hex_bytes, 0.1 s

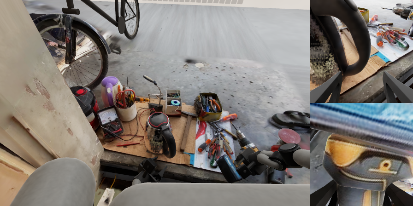R 411 745 307, -22 96 17, -54 -27 80, 50. L 20 684 290, 68 22 71, 71 6 -70, 56. Base. Camera 818, -1 71 70, 100 1 0

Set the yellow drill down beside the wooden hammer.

8038077FB800800800E09800800800800800800619800800800
